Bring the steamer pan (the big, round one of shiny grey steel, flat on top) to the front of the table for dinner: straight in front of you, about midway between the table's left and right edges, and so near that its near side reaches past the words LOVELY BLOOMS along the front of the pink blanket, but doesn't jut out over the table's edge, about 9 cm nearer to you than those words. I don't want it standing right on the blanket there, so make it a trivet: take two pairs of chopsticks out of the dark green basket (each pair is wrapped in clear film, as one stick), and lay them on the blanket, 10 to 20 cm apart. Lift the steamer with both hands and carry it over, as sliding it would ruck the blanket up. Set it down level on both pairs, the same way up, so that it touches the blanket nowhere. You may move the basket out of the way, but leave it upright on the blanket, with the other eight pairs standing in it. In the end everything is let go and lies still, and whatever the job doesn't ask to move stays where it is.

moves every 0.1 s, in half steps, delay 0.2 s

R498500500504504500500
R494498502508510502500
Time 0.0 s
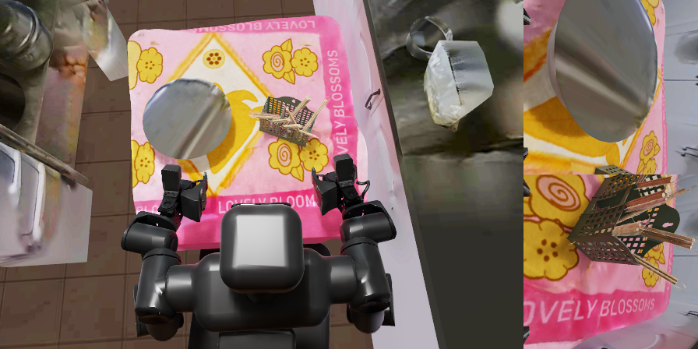C573 R549784346486559580598497519105e569777230 L437782341509556582599499489105e424779228

R486502497516516505490
R482504497522522505490e494472426
R477514491520524505484e502466428
R475516490520524505489
R472512492522524507486
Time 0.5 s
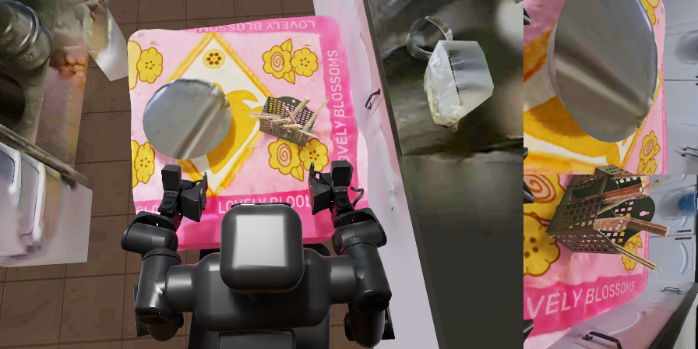C573 R548781348500543590600497501093e566774220 L437782341509556582599499489105e424779228

R470514492522524507491e499486476
R472512494522526507487e508496494
R470512496522524505491
R468508498524522507484
R468506498525522510488e486516525
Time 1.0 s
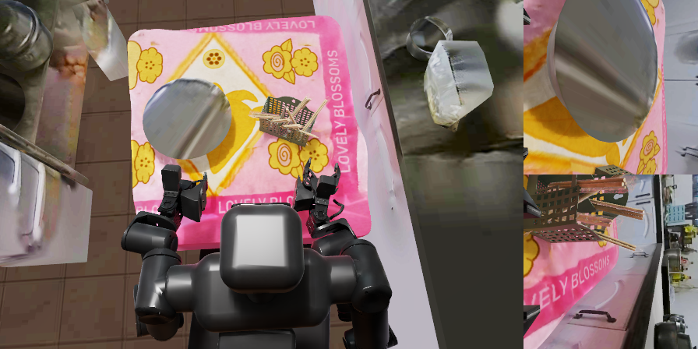C573 R544781347522522595597504477074e564771215 L437782341509556582599499489105e424779228

R468504500525518514475e500520538
R462500506527512518481
R461492510529510520473
R461486514529512522482e483526557
R462460528529516520488e477532579
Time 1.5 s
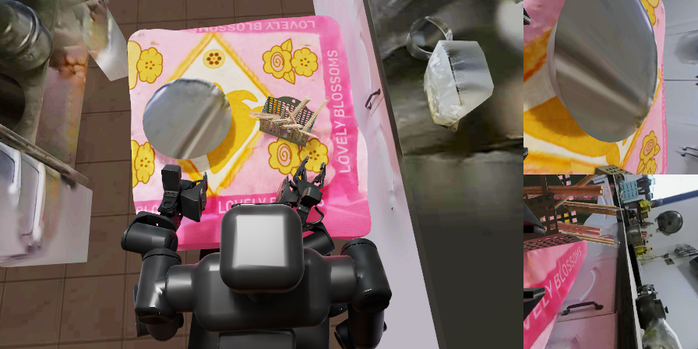C573 R536780348535502593590525465042e558775222 L437782341509556582599499489105e424779228

R453434543529516516500
R468450532517510509500
R485482513506502504500e492506526
Re510502509
hold
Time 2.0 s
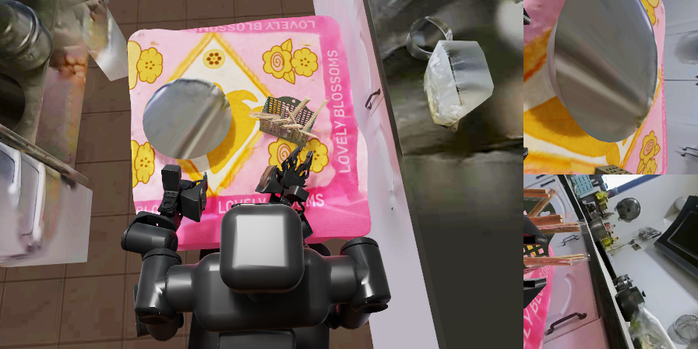C573 R530771353546491588582541461031e551780234 L437782341509556582599499489105e424779228

hold
hold
R504500508
R509500517
R518496531500500502500e535508544
R524494541e549510559
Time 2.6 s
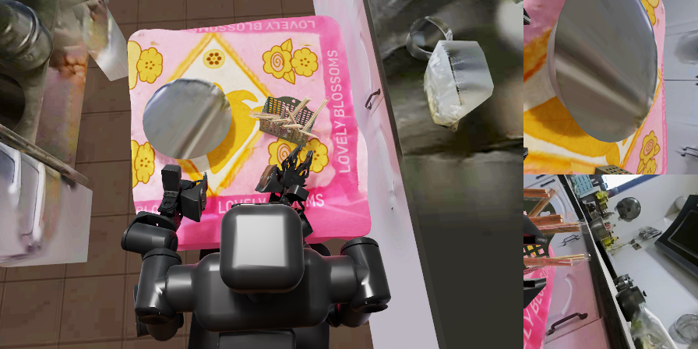C573 R530771354546491589582542462031e553781237 L437782341509556582599499489105e424779228

R523486551
R523490553
R520494539e535500552
R515494525e543498549
R501492512504498498469
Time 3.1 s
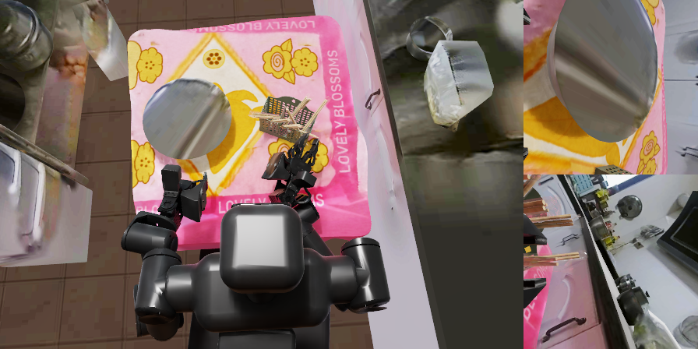C573 R537771365547493588581543460031e559782246 L437782341509556582599499489105e424779228

R498494504502498500469
R498500500500500500480
R500502500500500498491
R500502500500500500491
R500502500500500500491
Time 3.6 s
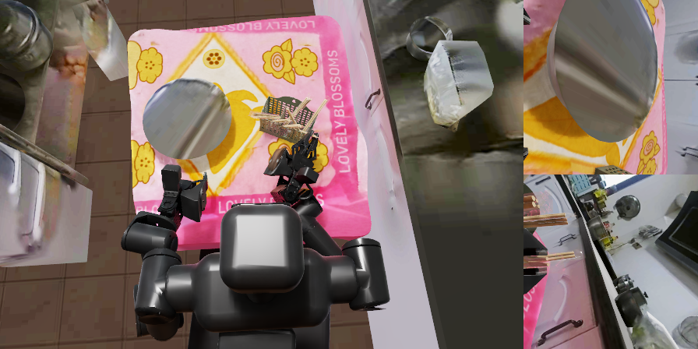C573 R537769366546491589582543462010e563782251 L437782341509556582599499489105e424779228

R500496498
R500490496
R505474490e535494514
R507464484e543492515
R505442480
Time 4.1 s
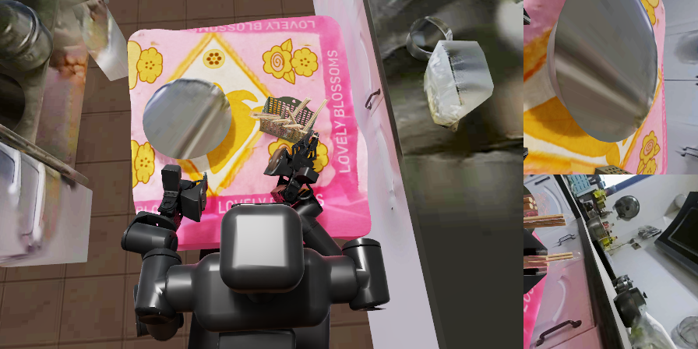C573 R537768365546492588582543461010e565781251 L437782341509556582599499489105e424779228

R508434474
R512428471
R514428471
R509454483
R504482494e497500490
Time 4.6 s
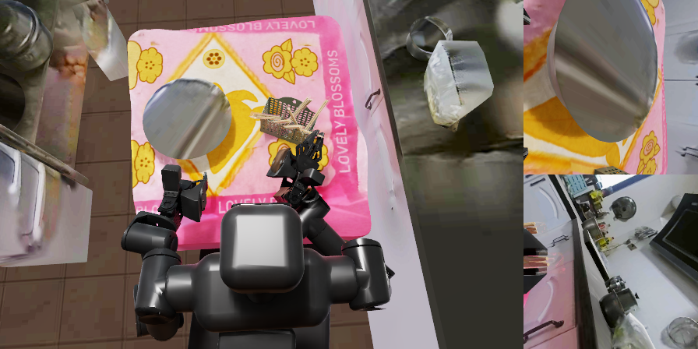C573 R539752359546491589582542462010e572780251 L437782341509556582599499489105e424779228

Re492502492
hold
hold
hold
hold
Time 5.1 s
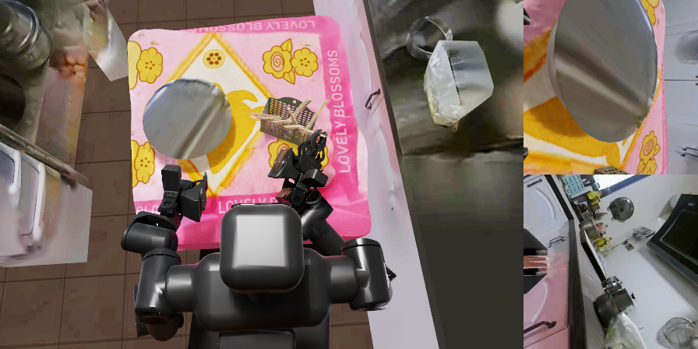C573 R540750359546491589582543462010e573780250 L437782341509556582599499489105e424779228

hold
R502484492
R507466486
R514432473
R518408463
R504402460498494500491e484504493
R490410465492490498491e468510502
R465464482484482497491
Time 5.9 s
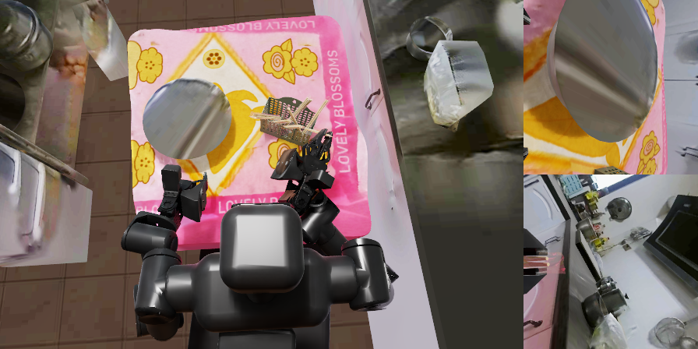C573 R541734352544492589584540463010e573779250 L437782341509556582599499489105e424779228

R446502499482476495491
R458516504486484495491
R462518504488482493491
R453530507483472491491
R451534507481470487491
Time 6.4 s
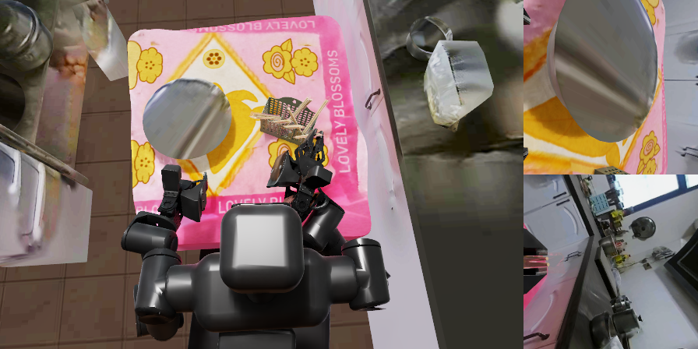C573 R531733351528504596591532472010e569781252 L437782341509556582599499489105e424779228

R457532508483472487491
R457534508483470487491
R459534508483470487491e522494535
R459532510483470487491e523492547
R461532512483472487491
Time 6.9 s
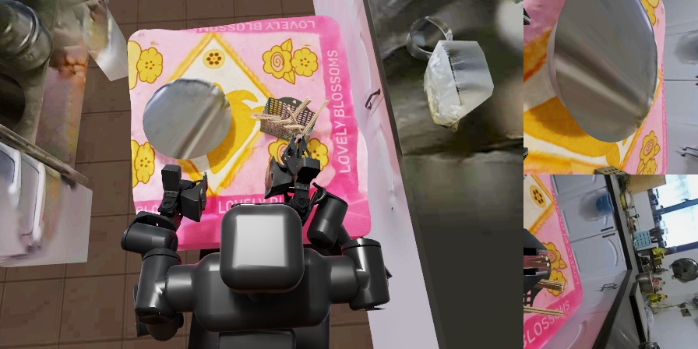C573 R518743352501520598598519496010e570780255 L437782341509556582599499489105e424779228

R461532512483472487491
R459534512483472487491
R459532514483472487491e508486567
R457532513481472487491e512480573
R463532516483472485491
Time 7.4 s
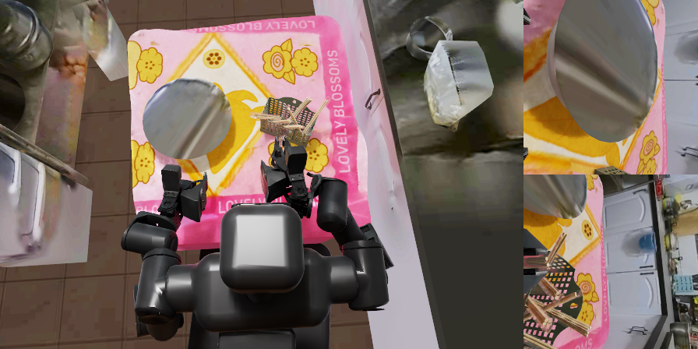C573 R505753353477538590597510521010e571778267 L437782341509556582599499489105e424779228

R465532514483472485491
R471532512481472483491
R475528513481472483491e533452582
R479526513481474483491e545440585
R485528513481474479491
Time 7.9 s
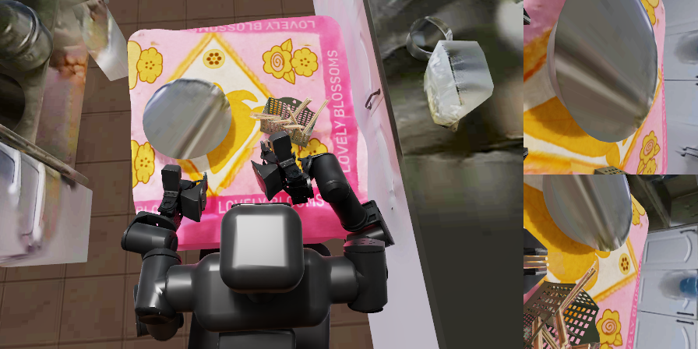C573 R495761354460557572589504546010e573771284 L437782341509556582599499489105e424779228

R487526509481474479491
R489524509483474479491e524428574
R491528512481474479491e524420574
R493530512481474477491
R485544517481476477491
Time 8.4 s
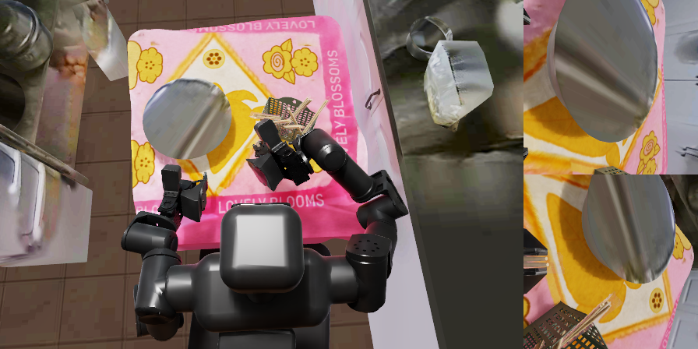C573 R491769354455575549575501566010e578757302 L437782341509556582599499489105e424779228

R475556521481476479491e469446554
R471564522489484487491e474470533
R476562529498496492491
R475560519
R477568513
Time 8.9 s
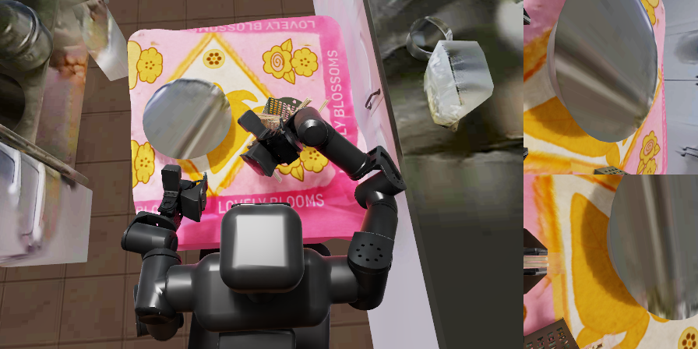C573 R485782360459585534564499577010e574747313 L437782341509556582599499489105e424779228

R479572513e500496502
R483566509e508488506
R493568512
R495574512
R494564506
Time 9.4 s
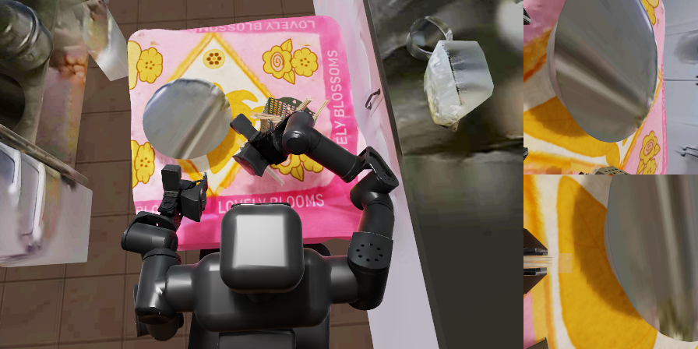C573 R479797363459585534563500577010e571749313 L437782341509556582599499489105e424779228

R498544498
R500530498
R502518498498498500515
R502510498498500500515
R504504500500500498513
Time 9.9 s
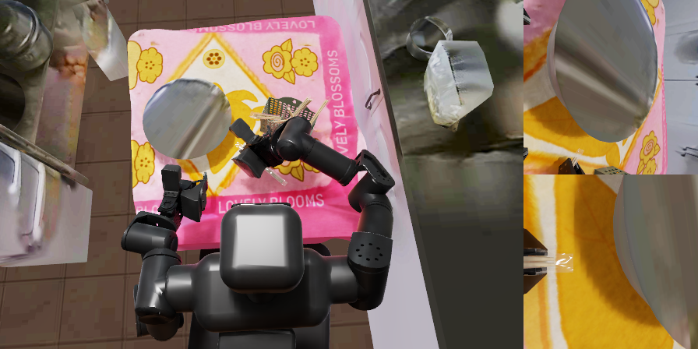C573 R478807364459585532563500578011e570751312 L437782341509556582599499489105e424779228

R504502502
R504502502
R504502502
hold
R502484498
R502468496
R504432498502510508500
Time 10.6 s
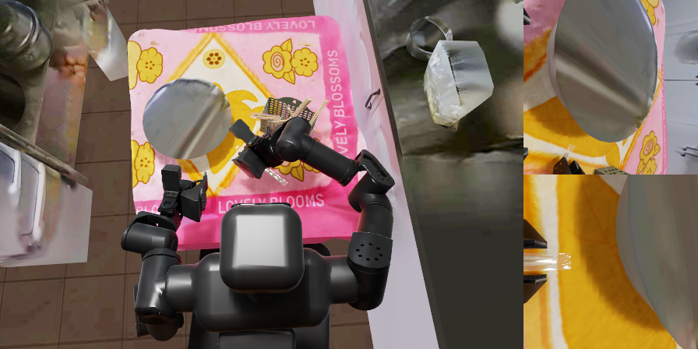C573 R479806363460586532563500578024e570751312 L437782341509556582599499489105e424779228

R506406498503520514500
R506438500503514510500
R504480500
R504502500
R504502502
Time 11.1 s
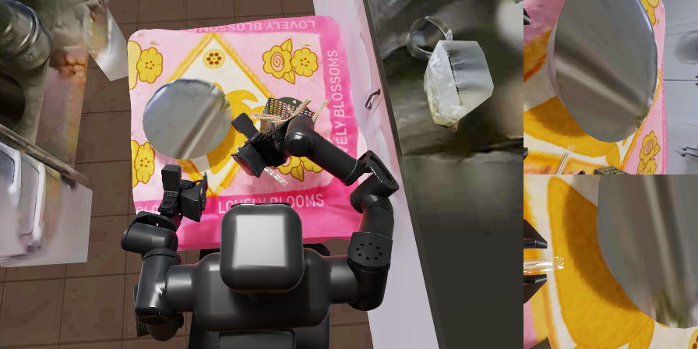C573 R479793362458583537569503572024e572751311 L437782341509556582599499489105e424779228

R504500502
hold
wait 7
R506468498500514508500
R512436499501528516500
R524414503501532520500
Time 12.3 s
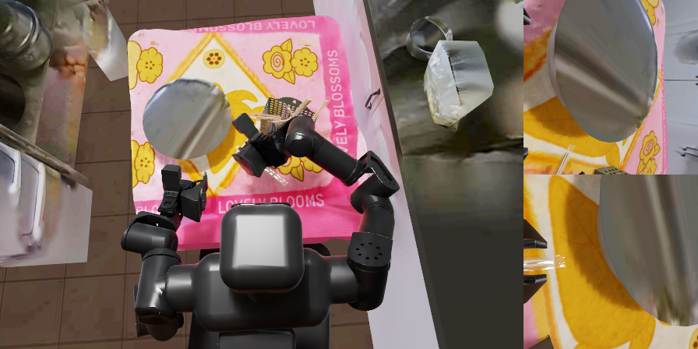C573 R480790363459582538572504570024e573751310 L437782341509556582599499489105e424779228

R536410504497532518500
R553408513493530512505
R563410518490524507505
R571408524490524505500
R573406526492524504500
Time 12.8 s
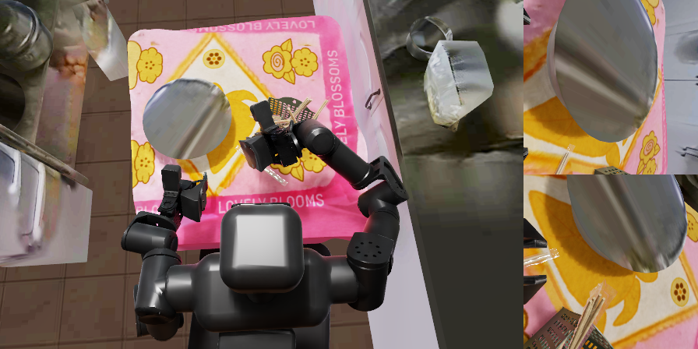C573 R490769364460580545586516548027e580750308 L437782341509556582599499489105e424779228

R577414527494526506500e564430508
R580420529496526508500e574426498
R583450527500524506500
R575476524504520508500
R571492520505520510500
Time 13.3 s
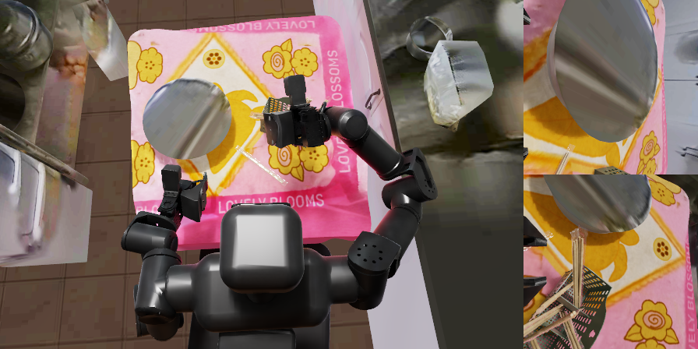C573 R510750370466581548593524527028e594738307 L437782341509556582599499489105e424779228

R545498513504512506500e550472469
R541512510506510508500e552474461
R555524515510514509500
R569534516509518511500
R544524507506510506500
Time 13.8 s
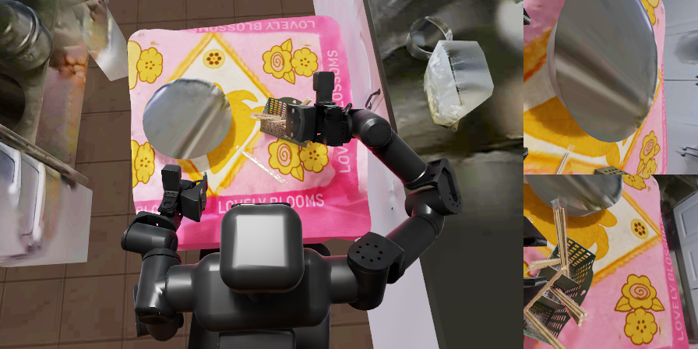C573 R524750375466574557594531516028e606734298 L437782341509556582599499489105e424779228

R544526507506510506500
R549528515511512513500
R563538516509516511500
R544532505504510506500
R534524504504508506500
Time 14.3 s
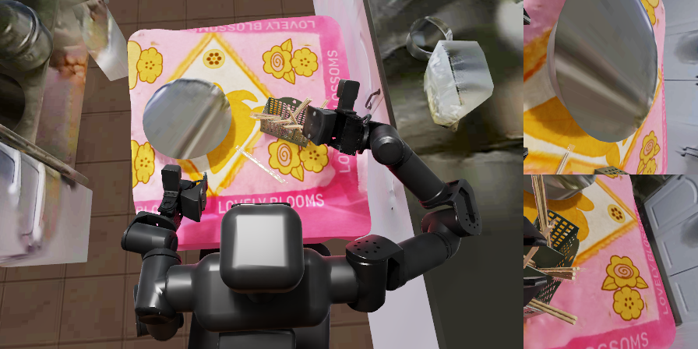C573 R537756378466566567592538509028e615734285 L437782341509556582599499489105e424779228

R532518508508508506500
R532522508506508506500
R524520503504506504500e507506476
R520514503502506504500
R514510503
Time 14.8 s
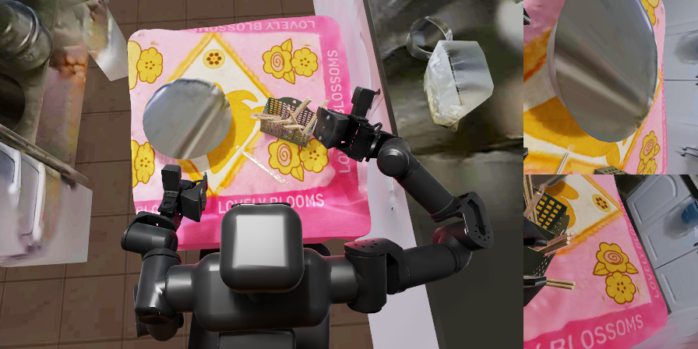C573 R544760380468561573591542505028e619733277 L437782341509556582599499489105e424779228

R512510503502502502500
R514508505504504502500
R514508505
R512508503502502502500
R512506505
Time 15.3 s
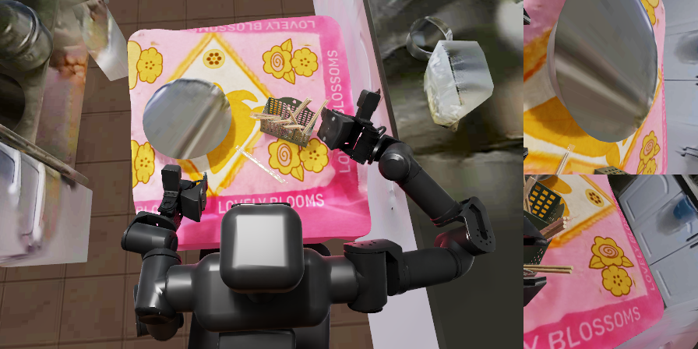C573 R547762381468559574590544504028e620733274 L437782341509556582599499489105e424779228

R506504502
hold
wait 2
R500506508
R499510514
R490522525500500502500
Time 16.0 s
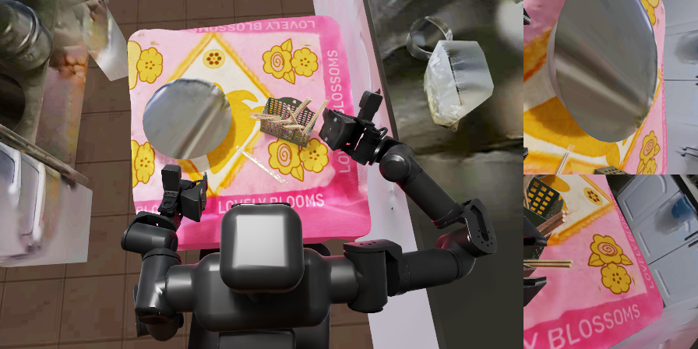C573 R549763382469558575590544503028e619734274 L437782341509556582599499489105e424779228

R484530535
R480534541
R477534543
R482524533
R487514519
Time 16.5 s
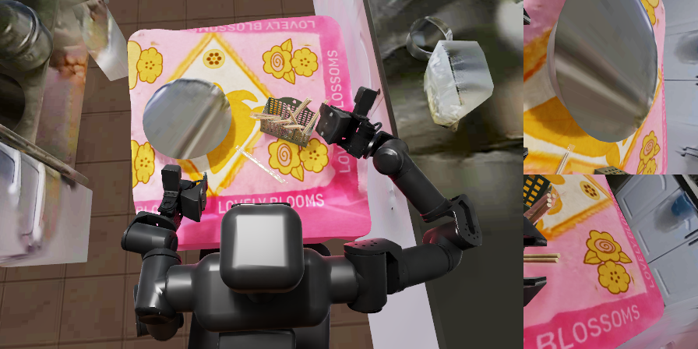C573 R546770390469558576589545503028e615740278 L437782341509556582599499489105e424779228

R491504510500500502472
R494502504500500502472
R496502500500500500482
R498504500500500500490
R498504500500500500490
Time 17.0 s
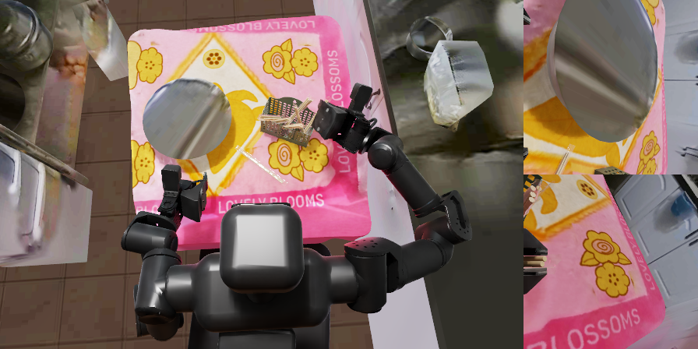C573 R545772393468557576589546503011e612743281 L437782341509556582599499489105e424779228

R498504498500500500490
R500498500
R502494502
R506478508
R511462515
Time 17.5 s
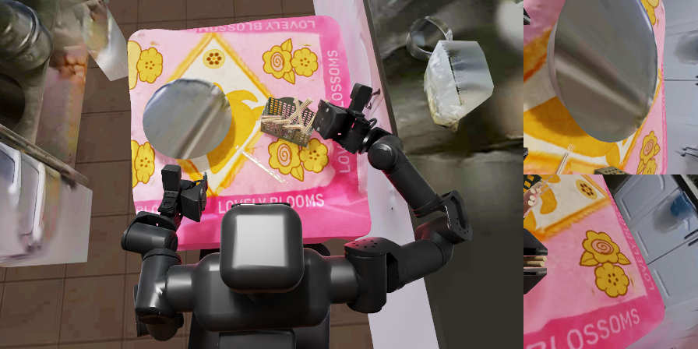C573 R545771393468557576589546503011e612743282 L437782341509556582599499489105e424779228

R519444523
R522434527
R524426531
R522422531
R515450521e493492520
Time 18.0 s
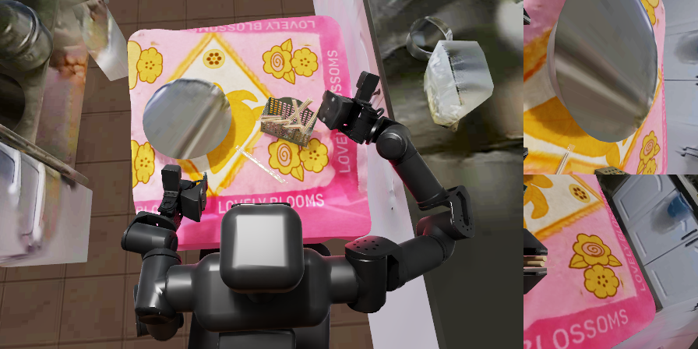C573 R548759398468558575589546503011e612739285 L437782341509556582599499489105e424779228

R505478510e494504508
hold
hold
hold
hold
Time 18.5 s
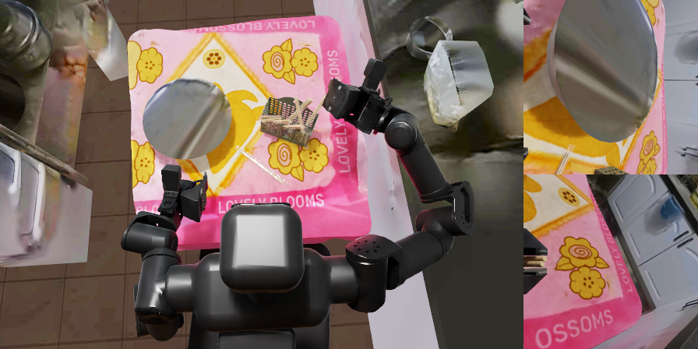C573 R550753400468557576589545503011e611737289 L437782341509556582599499489105e421778227

R504484504 L492502504502506502500
R509468511 L486504507502512502500
R517442523 L473510508502516504500
R520430527 L467510512502518504500e409460483
R520424529 L463512512502520506500e405452482
R511452519 L469510508502512504500
R507450516500498500490 L473512508500512504500
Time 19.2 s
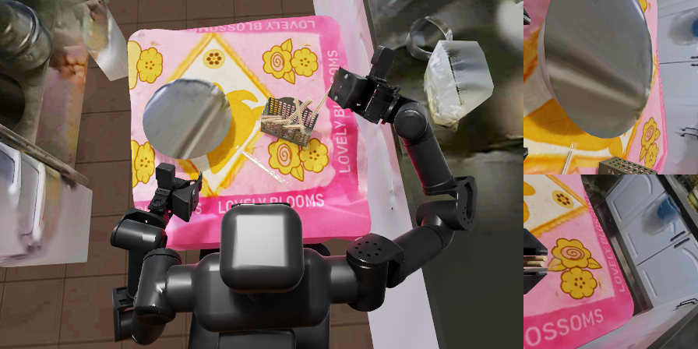C573 R555741404469558575589545502011e610733294 L432783344521554582596502473105e408773225

R507442516498496498490 L469512512502520504500
R511420523500496498490 L457512515502522506500
R507446514 L472512506500512504500
R479478489498490494490 L469510510500512504500
R450506463493480488490 L467510514502522506500
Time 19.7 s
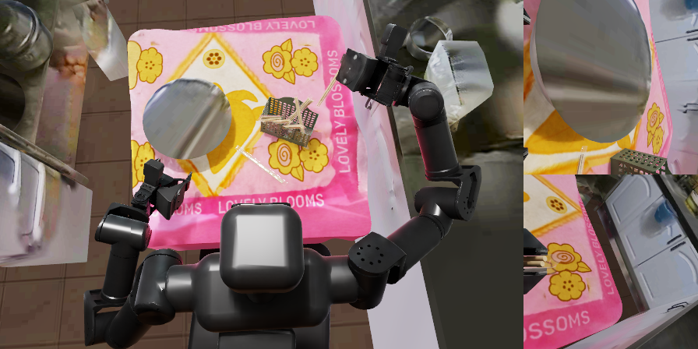C573 R557728408468558574590544504011e608726300 L425785347531553579591506460105e394764224

R440506456493478488490 L453514519502520508500
R444508457495480488490 L457516515500520506500
R442514457495478488490e485504515 L457514517500520506500
R439520452493478488490e481506517 L455512519500520506500
R460510470494486492490 L471508514500512504500
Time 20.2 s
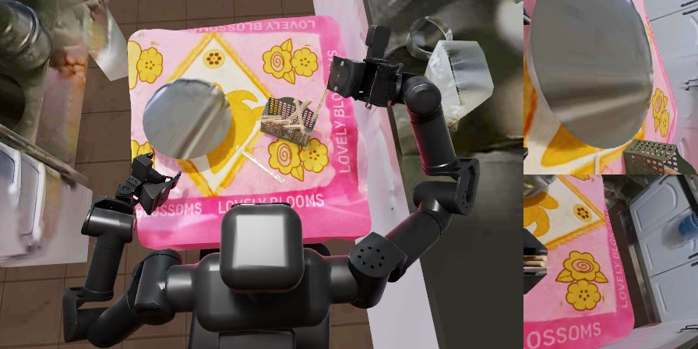C573 R545731398463567564592535517011e606724303 L417787350544554572581511442105e385756227

R462510470496486492490 L469508514498512506500
R452514461495482490490 L467510516498520506500
R439520452493478488490 L455510523500522508500
R460512470496486492490 L469510514500512504500
R460514470496486492490 L471508516500512504500
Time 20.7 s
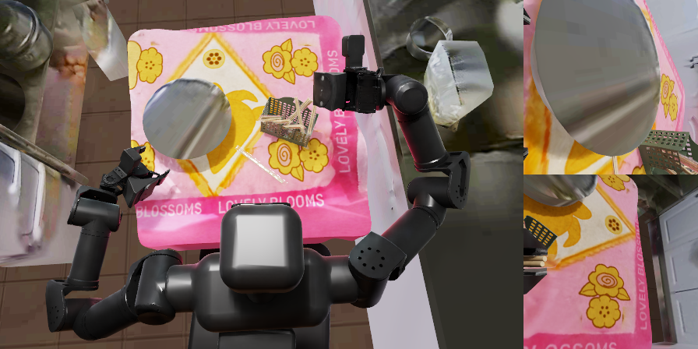C573 R533735388460574555592528529011e602724306 L409789354553557563569514429105e378750234

R452520461495484490490 L469510518498520506500
R439524452495480488490 L456510525498520508500
R460516468496486492490 L471508516500512506500
R462516468498488494490 L475508521498512506500
R456522461498486492490 L475508525498518508500
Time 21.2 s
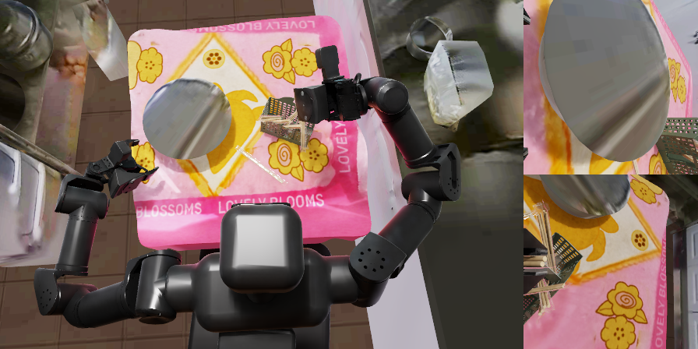C573 R522739380460579547589522540011e599724309 L401790359558560555559516421105e374746244

R441528450498482492490 L464506534497520512500
R460520468498488494490 L477506523498512508500
R460522468498490494490e496492506 L480502529498512508500
R454526461498490494490e494492508 L480506533497518510500
R447532453500486492490 L477502543497518512500
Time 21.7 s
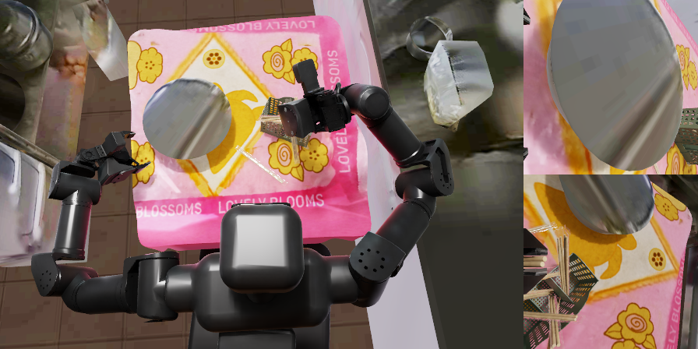C573 R512744372460582542586518548011e596726312 L396792364561566544544517412105e374745255

R464522468500490494490 L484502529498510508500
R462522466498488494490 L490500535497510510500
R456526461498488494490 L490504541495514514500
R443532453498486494490e479494515 L491500554497516514500
R462522468500490494490e489486511 L490498537497510510500
